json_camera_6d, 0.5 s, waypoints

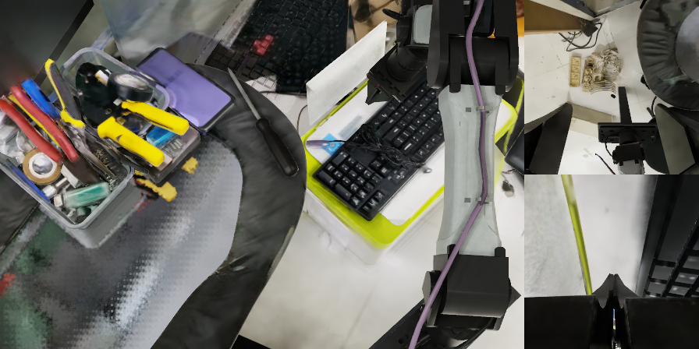R 213 -149 1206, -14 23 96, 70 71 -7, 0. L -459 272 440, -30 4 95, 76 -59 26, 87. Camera 1215, 0 -40 -92
{"right": {"position": [0.213, -0.149, 1.206], "rotation": [0.701, -0.665, 0.258, 0.700, 0.711, -0.069], "gripper": 0.000}, "left": {"position": [-0.459, 0.272, 0.440], "rotation": [-0.572, -0.806, -0.150, 0.763, -0.590, 0.263], "gripper": 0.087}}

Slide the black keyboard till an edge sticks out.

{"right": {"position": [0.225, -0.144, 1.212], "rotation": [0.686, -0.685, 0.244, 0.714, 0.698, -0.048], "gripper": 0.000}, "left": {"position": [-0.459, 0.272, 0.440], "rotation": [-0.572, -0.806, -0.150, 0.763, -0.590, 0.263], "gripper": 0.087}}
